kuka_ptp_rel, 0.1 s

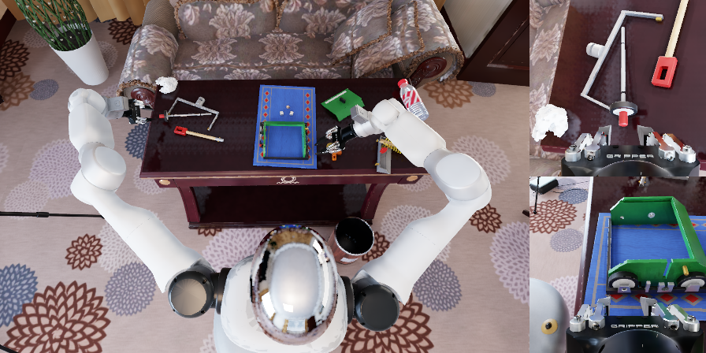R joints -129 -52 70 69 78 6 -64, 569 -128 47, -3 67 -74, 100 4 0, 41. L joints 131 44 -47 -35 -72 -37 56, 677 535 68, 51 -34 -79, -86 -13 -50, 36. Camera -84 43 1054, 46 2 -89, 6 -100 1

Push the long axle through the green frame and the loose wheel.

R: GRIP(39.6)
L: PTP_REL {A1 1.20, A2 0.49, A3 -0.28, A4 0.80, A5 -0.35, A6 -0.02, A7 -0.40}
L: GRIP(35.3)
